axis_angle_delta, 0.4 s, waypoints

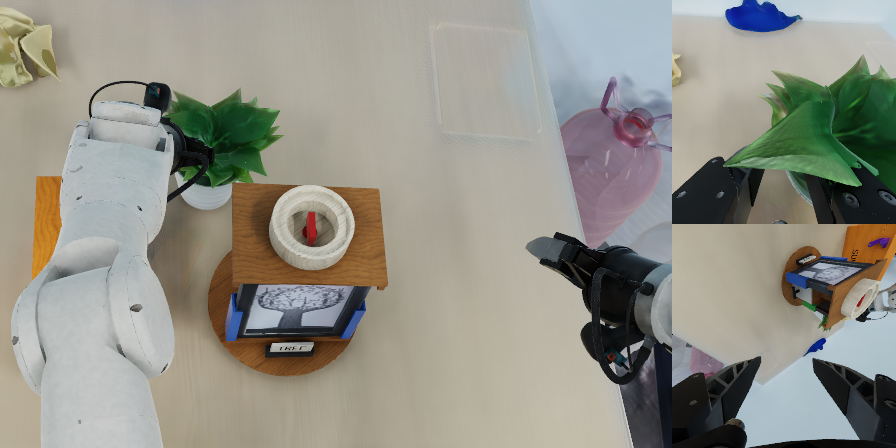R 407 -267 318, 61 28 -74, 23 83 51, 66. L 686 156 89, 52 -27 -81, -25 -96 15, 30. Camera 11 193 1170, 45 -21 -87, -9 -98 19

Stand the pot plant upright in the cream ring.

right position: 0.0 0.0 0.0; rotation: -0.94 -0.34 -0.08 0.1; gripper: 6.7
left position: 0.1 -0.2 -0.3; rotation: 0.25 0.88 -0.40 0.1; gripper: 3.0
